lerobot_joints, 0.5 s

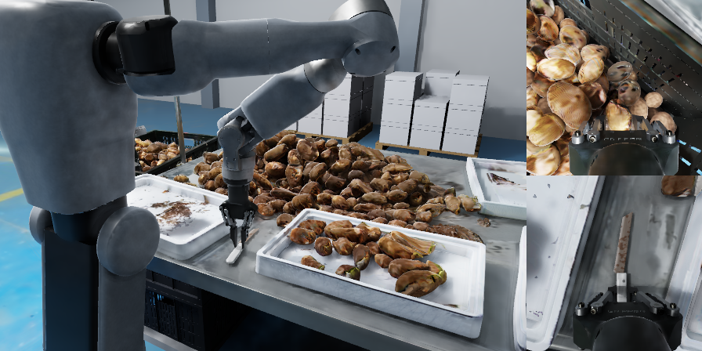R joints -148 -31 69 131 136 -21 53, 231 -229 17, 0 0 -100, 21 -98 0, 17. L joints -16 -52 128 -42 -96 11 39, 587 449 -78, 20 -16 -97, -65 -76 -1, 42. Camera -513 -703 530, 82 45 -35, 48 -88 0
{"right_j1.pos": -148.2, "right_j2.pos": -30.8, "right_j3.pos": 68.8, "right_j4.pos": 131.1, "right_j5.pos": 135.9, "right_j6.pos": -21.0, "right_j7.pos": 52.8, "right_grip.pos": 16, "left_j1.pos": -16.2, "left_j2.pos": -52.3, "left_j3.pos": 128.1, "left_j4.pos": -41.7, "left_j5.pos": -96.4, "left_j6.pos": 11.3, "left_j7.pos": 38.9, "left_grip.pos": 42}

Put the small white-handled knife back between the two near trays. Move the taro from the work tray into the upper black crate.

{"right_j1.pos": -148.2, "right_j2.pos": -31.1, "right_j3.pos": 68.7, "right_j4.pos": 131.1, "right_j5.pos": 135.8, "right_j6.pos": -20.8, "right_j7.pos": 52.7, "right_grip.pos": 36, "left_j1.pos": -16.0, "left_j2.pos": -52.7, "left_j3.pos": 128.3, "left_j4.pos": -41.0, "left_j5.pos": -96.3, "left_j6.pos": 11.4, "left_j7.pos": 39.9, "left_grip.pos": 63}
